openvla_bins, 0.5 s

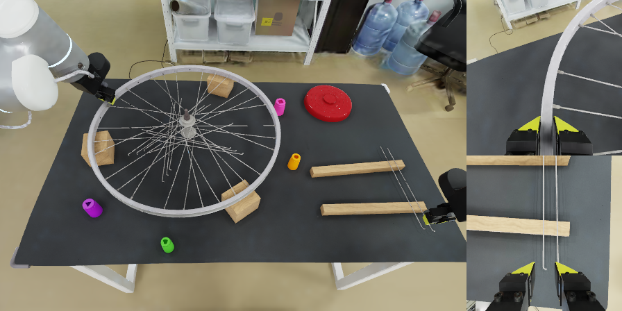R 520 169 698, -4 47 88, 99 -8 9, 24. L -404 -180 877, 9 27 96, 93 33 -18, 14. Camera 722, 4 -56 -83

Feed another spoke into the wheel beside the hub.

126 133 143 127 129 129 33 128 128 128 128 128 128 0
